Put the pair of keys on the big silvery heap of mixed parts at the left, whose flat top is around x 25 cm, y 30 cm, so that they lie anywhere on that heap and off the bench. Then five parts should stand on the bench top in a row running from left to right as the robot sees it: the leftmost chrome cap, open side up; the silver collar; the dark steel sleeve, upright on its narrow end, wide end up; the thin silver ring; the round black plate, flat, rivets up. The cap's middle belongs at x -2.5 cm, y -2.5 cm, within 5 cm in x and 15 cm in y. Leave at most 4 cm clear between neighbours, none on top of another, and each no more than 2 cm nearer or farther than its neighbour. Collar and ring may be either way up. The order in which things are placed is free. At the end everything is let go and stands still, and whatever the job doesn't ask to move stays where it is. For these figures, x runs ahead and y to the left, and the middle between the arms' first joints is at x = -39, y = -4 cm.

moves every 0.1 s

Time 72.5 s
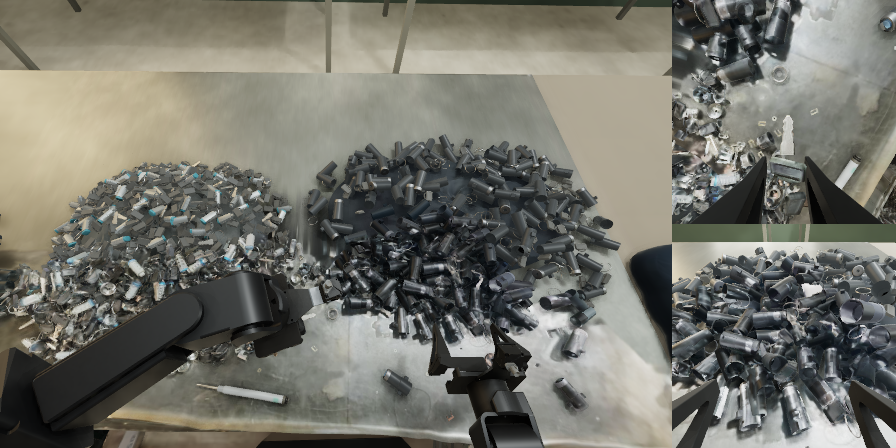C563 R559639273499538593600501501099e571635153 L482634275522597509533501406029e406577231

L476483507502493499490
L480484508502494499490
L479481511502492498490e484483494
L473477515503489497490e480480492
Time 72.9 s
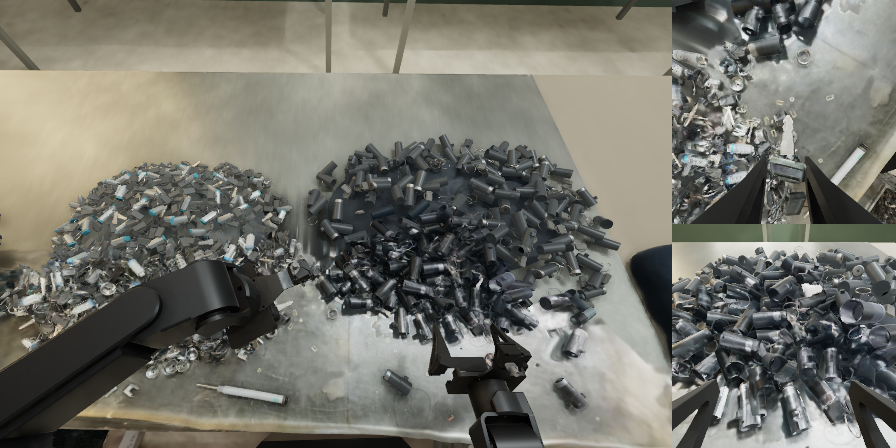C563 R559639273499538593600501501099e571635153 L473630279523597512545500411029e399573228

L474481513504493500490
L478487511502494499490
L478487515502491498490
L471484522503488498490
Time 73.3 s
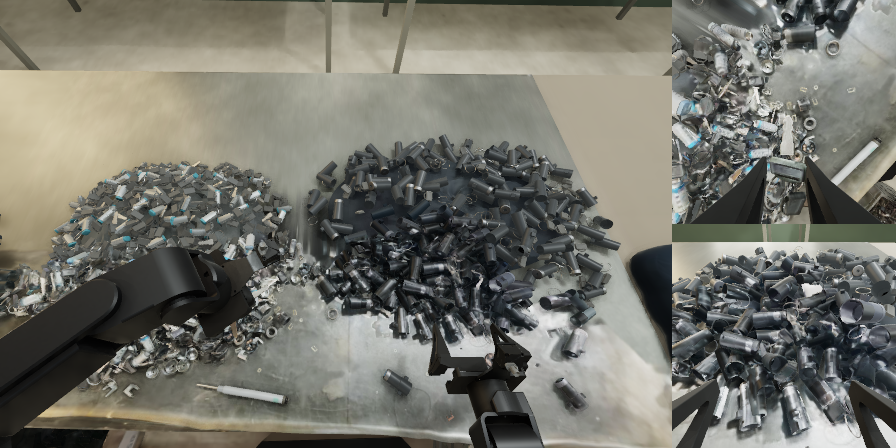C563 R559639273499538593600501501099e571635153 L465626283522596516555501416029e394569225

L474487519503491499490
L472489522502490500490
L473490524502489499490e494488499
L468488530503487498490e494487498
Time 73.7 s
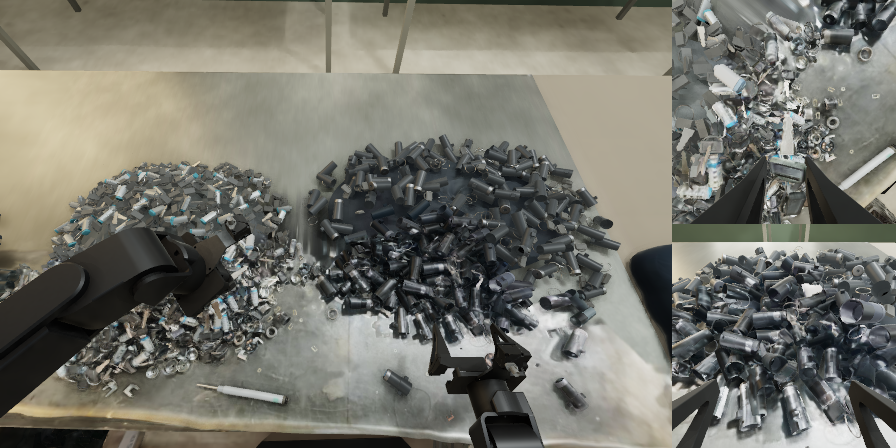C563 R559639273499538593600501501099e571635153 L456624291522595521565501424029e392567224

L473490521503491500490
L473497519501490500490
L473496523501489499490
L468495529501487499490
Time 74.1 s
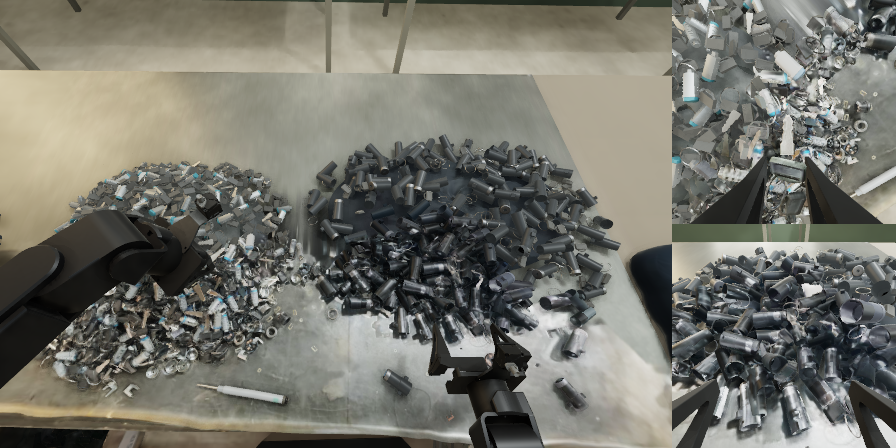C563 R559639273499538593600501501099e571635153 L445624297519595524575501434029e391565223

L477492523502491499490
L478490523503491498490
L476491525503489498490
L469490530502487498490
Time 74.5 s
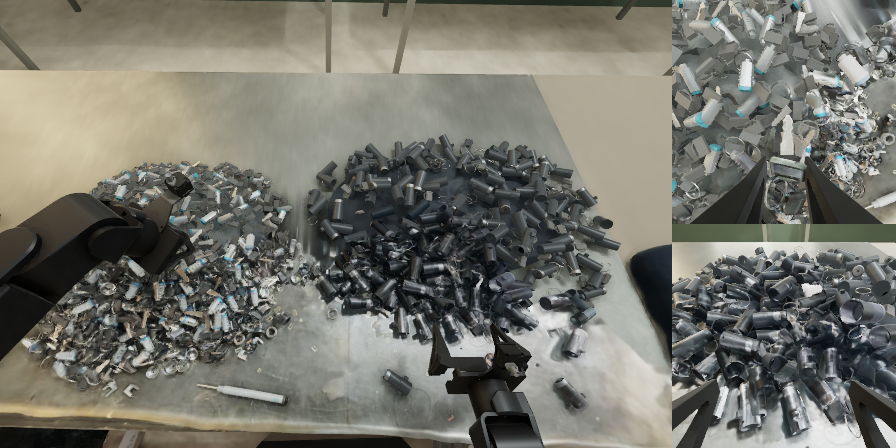C563 R559639273499538593600501501099e571635153 L435624305517595527584501445029e391564224

L480490522502491499490
L481491523502491499490
L479493525502490498490
L474493529503488498490
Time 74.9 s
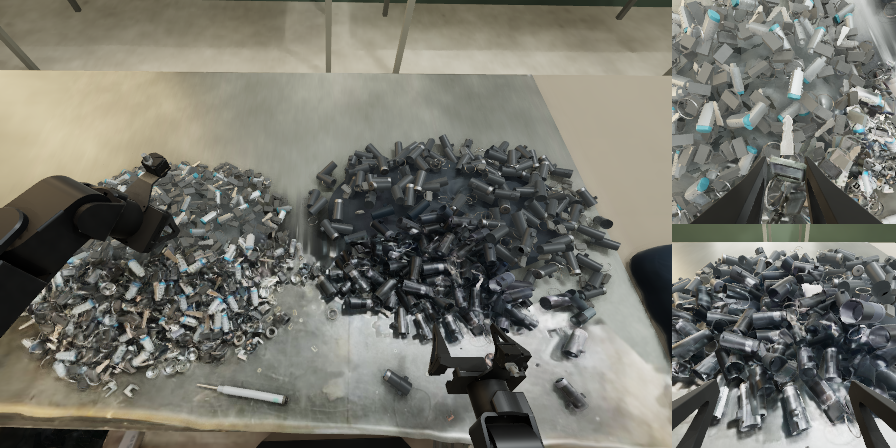C563 R559639273499538593600501501099e571635153 L427624313515594531590500456029e393564226

L481492519502492499490
L488500512501495499490
L494506511502497499490
L494509511501497499490
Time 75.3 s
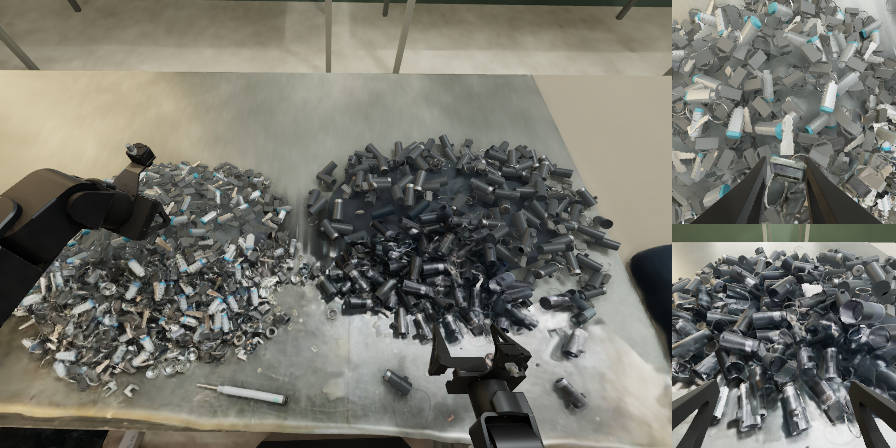C563 R559639273499538593600501501099e571635153 L423625318514593533593500463029e395564228

L495505506
L496505504
L499506502
L500508501
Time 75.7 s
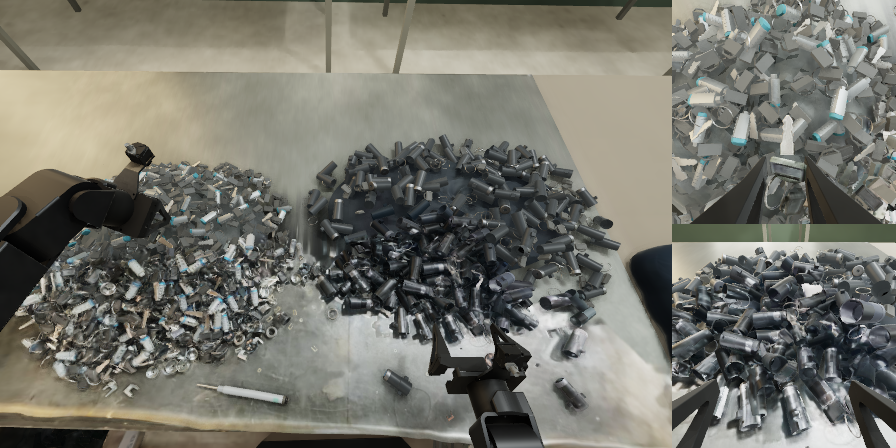C563 R559639273499538593600501501099e571635153 L421627320514593534593499464029e397564229

L500510499
L499510499
L499509500
L499509500
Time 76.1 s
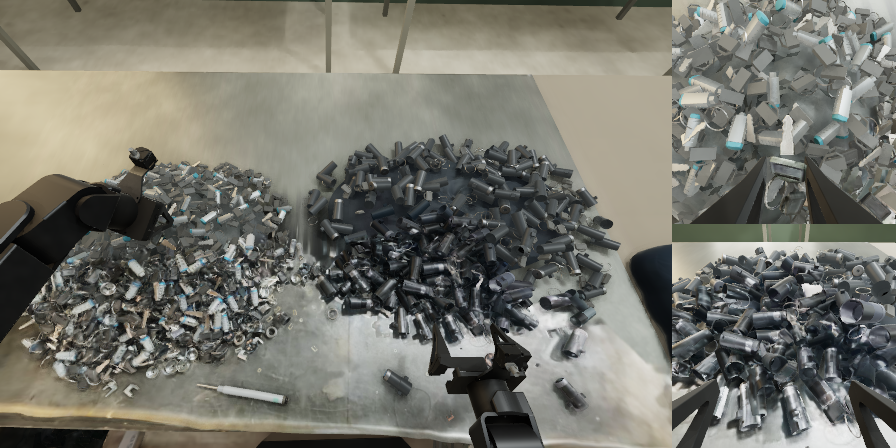C563 R559639273499538593600501501099e571635153 L422630320515593534593498465029e398565229

L500507500e502507499
L499505499e501506499
L501503499
L500503498
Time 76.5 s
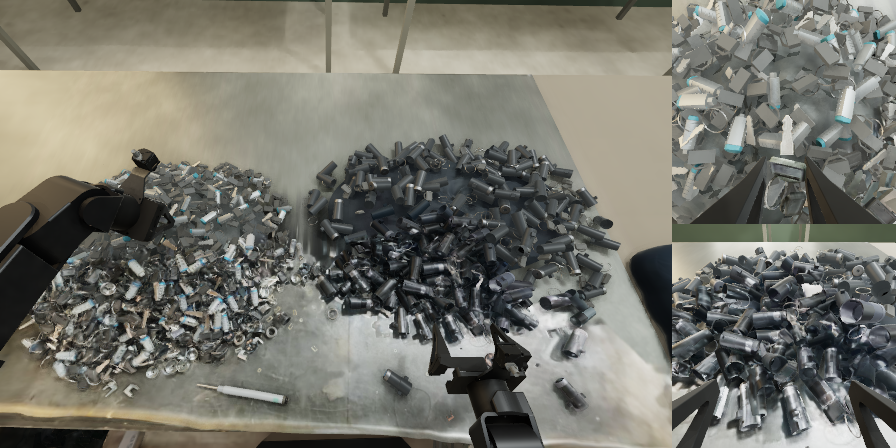C563 R559639273499538593600501501099e571635153 L421631320514593535593499464029e398567229

L500503498
L500503498
L500503498
L500503499
L500503499
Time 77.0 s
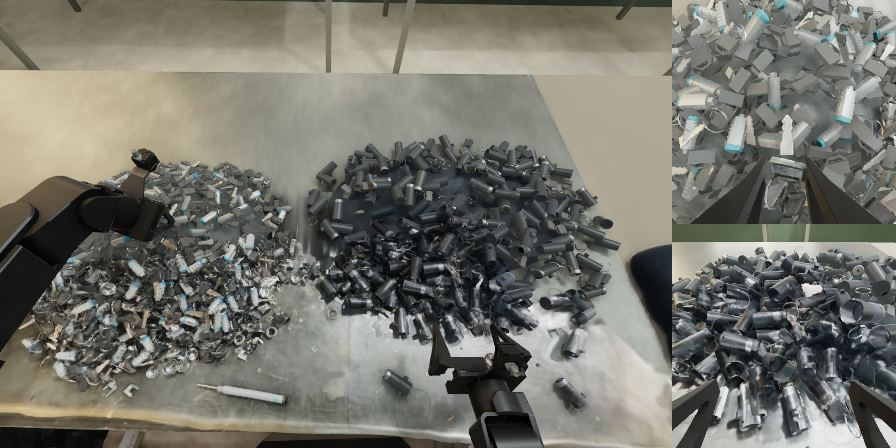C563 R559639273499538593600501501099e571635153 L421631320514593535593499464029e398567229

L500503499
L500503499
L500502499
L500502499
L500502499
hold
L500502499500500500518
L500502499500500500518
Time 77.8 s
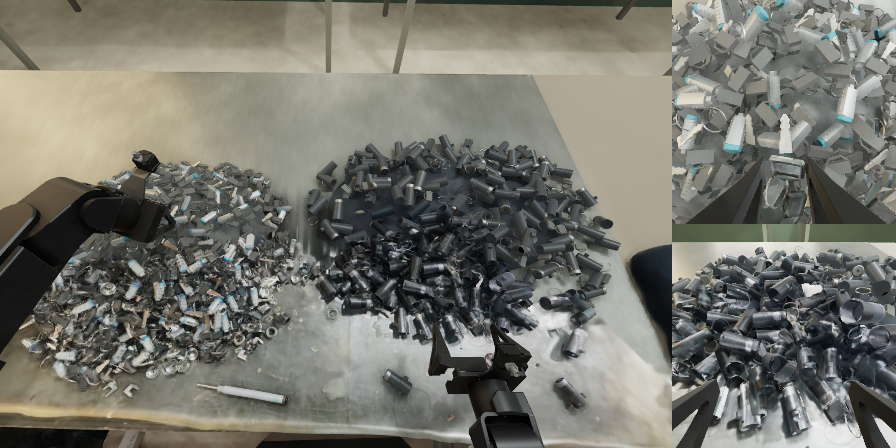C563 R559639273499538593600501501099e571635153 L421632319514593534593499464038e398567229

L501500500500500500514
L500491504
L501491504
L501492504
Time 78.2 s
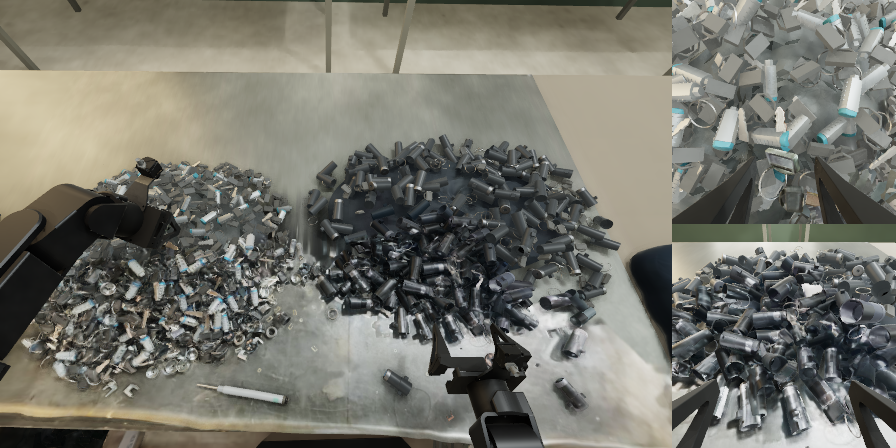C563 R559639273499538593600501501099e571635153 L421634318514593533593499464045e398568229

L500493504
L500482503
L501473501
L503459491
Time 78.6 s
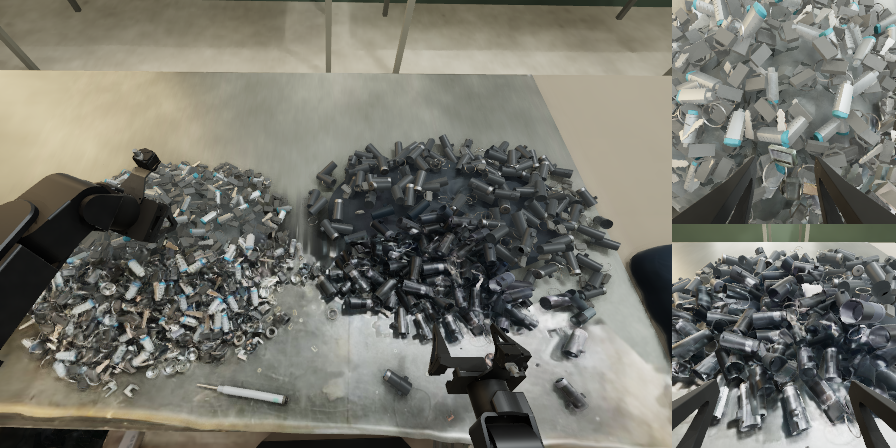C563 R559639273499538593600501501099e571635153 L422628318512594532594500465045e397566228

L502451481501501499500
L499465470501501499500
L502480466501501499500
L508492462499503499500
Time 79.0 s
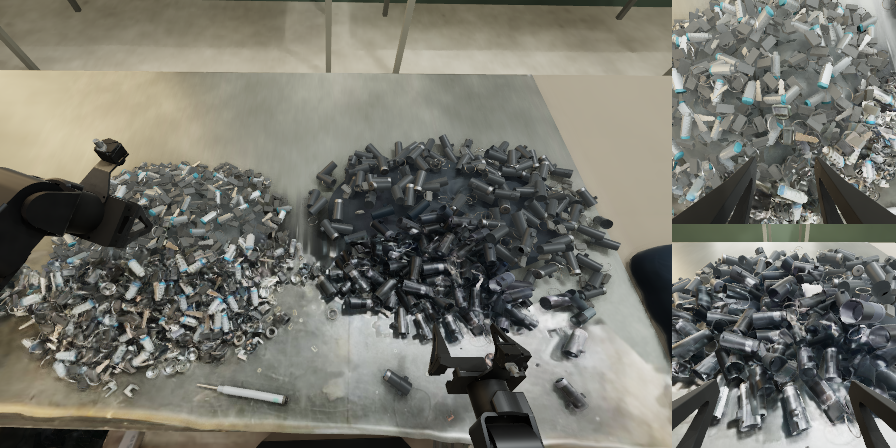C563 R559639273499538593600501501099e571635153 L420615309510594533594501467045e387562220

L508502458497503499500
L505504458497502500500
L503501459
L503500459498502499500
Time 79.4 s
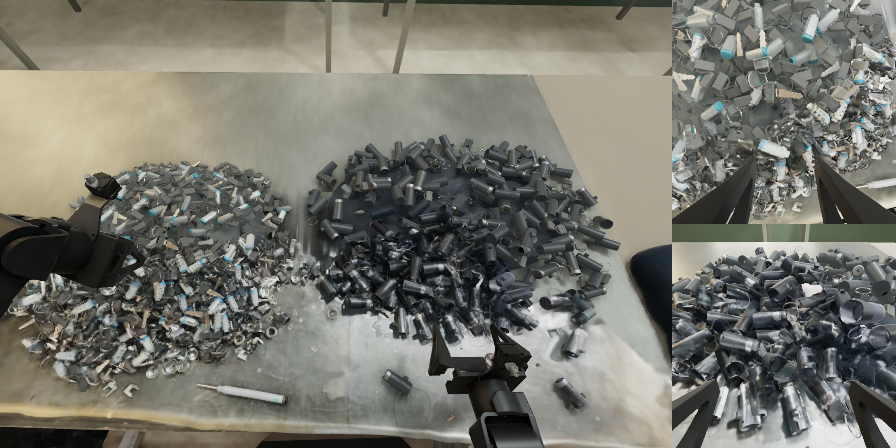C563 R559639273499538593600501501099e571635153 L420616294509595529594501466045e380562210

L503501457497502499500
L503501459497502500500
L504505459497501500500
L504509460
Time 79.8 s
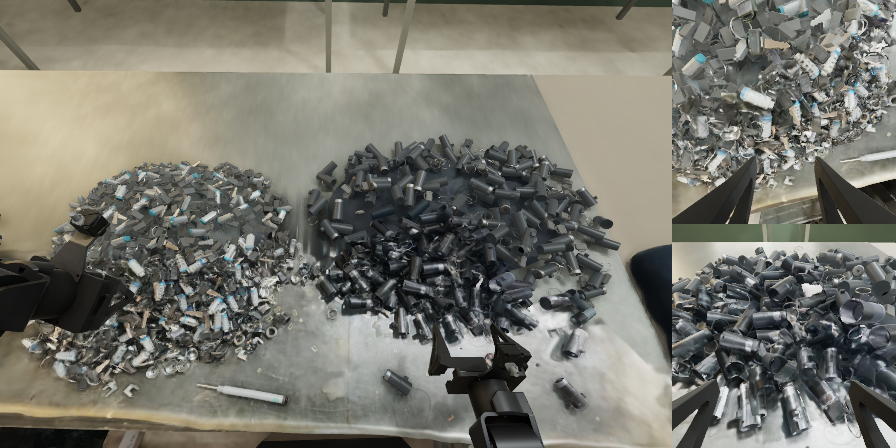C563 R559639273499538593600501501099e571635153 L420617280508596527594501467045e374561202

L504513460497502499500
L502519462496501500500
L502523466496501500500
L503527466495501501500
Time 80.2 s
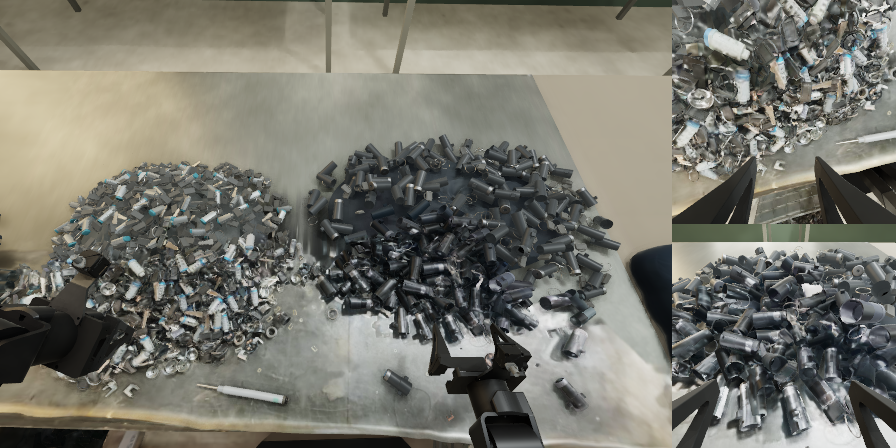C563 R559639273499538593600501501099e571635153 L420623270508597524594500467045e371562196

L501532470495501501493
L501536474496501501493
L499537476496500501500
L500538476496500501500
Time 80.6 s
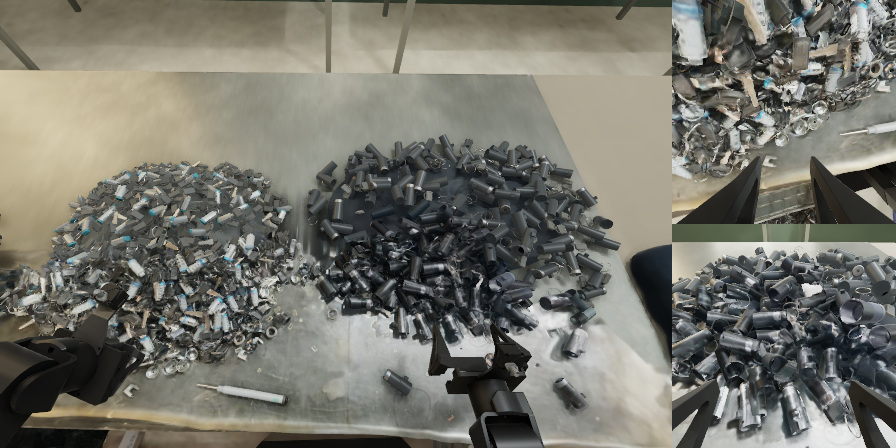C563 R559639273499538593600501501099e571635153 L420636261507598521595500468038e371565193

L499535478496500502500
L500533480495501501500
L499525486496500501500
L498523491
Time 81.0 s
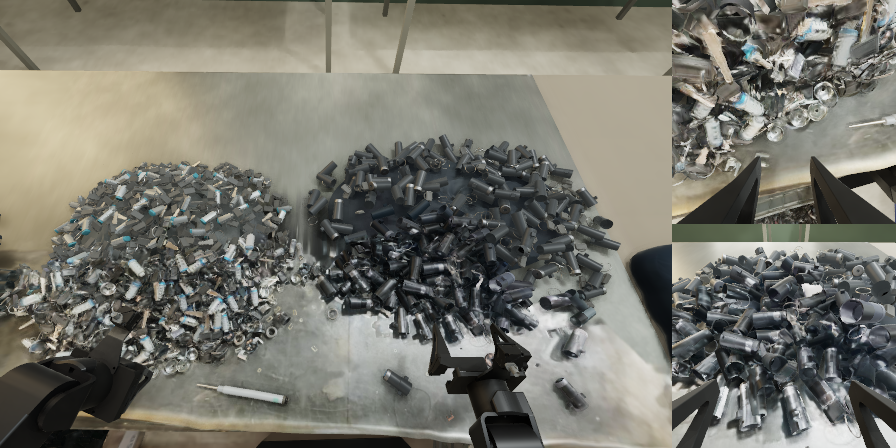C563 R559639273499538593600501501099e571635153 L420645255506598518594500467038e371568192

L498522494
L497522493
L496519494
L497516495
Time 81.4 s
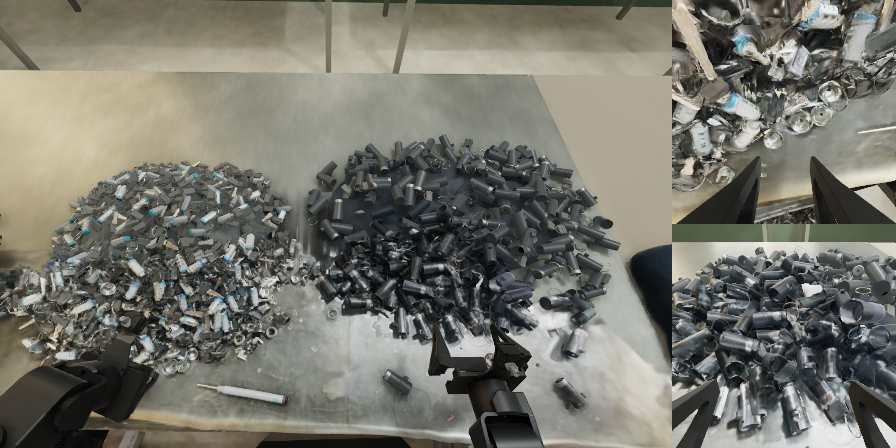C563 R559639273499538593600501501099e571635153 L420650255506598518595500468038e372570193

L498515495
L498515494
L497515494
L497514495
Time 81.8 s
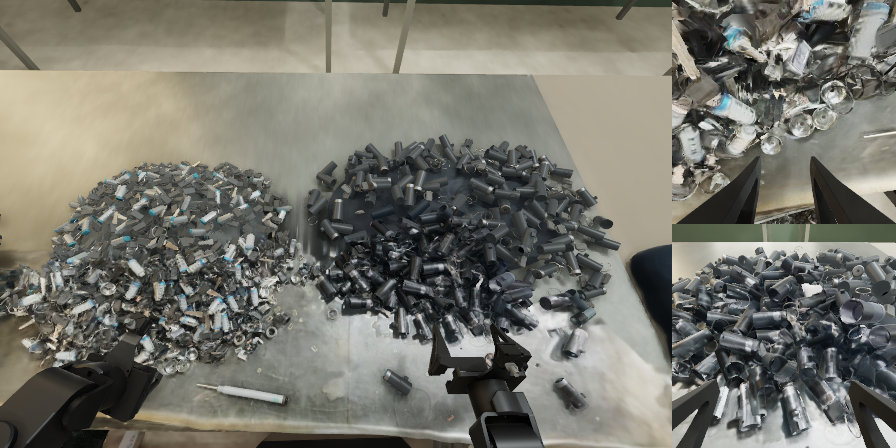C563 R559639273499538593600501501099e571635153 L420653255506598518595500467038e373571193

L497511495
L498509495
L498507495
L498507495
L498507495
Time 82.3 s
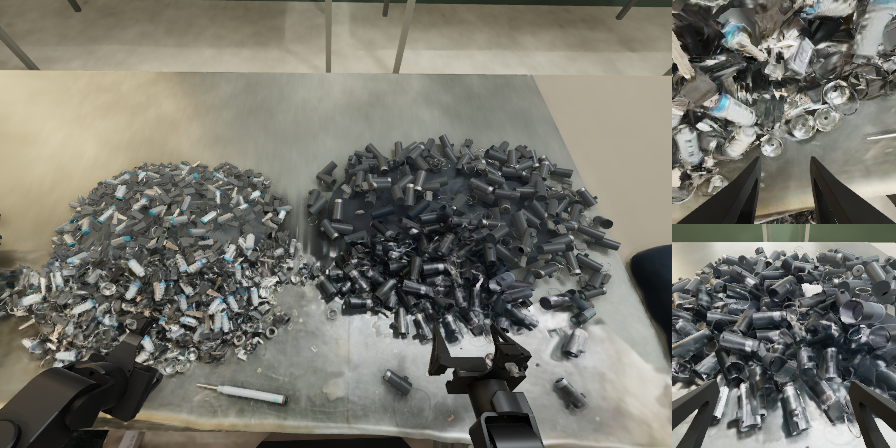C563 R559639273499538593600501501099e571635153 L420654255506598517595500468038e373572193

L498507495
L498505497
L499502499
hold
